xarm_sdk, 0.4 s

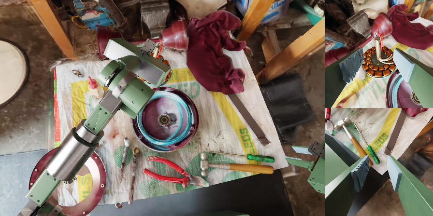R 337 -323 129, 30 31 -90, 71 -70 0, 33. L 663 43 158, 59 -31 -74, -58 -80 -12, 56. Camera 287 72 743, 34 -7 -94, -11 -99 4
right.set_servo_cartesian([337.0, -322.7, 129.4, 180.0, -25.5, 45.5])
right.set_gripper_position(329)
left.set_servo_cartesian([662.7, 42.8, 157.8, -170.6, -41.0, -42.2])
left.set_gripper_position(551)

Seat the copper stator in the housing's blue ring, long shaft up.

right.set_servo_cartesian([337.3, -325.0, 128.4, 179.9, -25.3, 45.6])
right.set_gripper_position(334)
left.set_servo_cartesian([668.1, 42.0, 134.6, -171.3, -40.9, -41.8])
left.set_gripper_position(545)
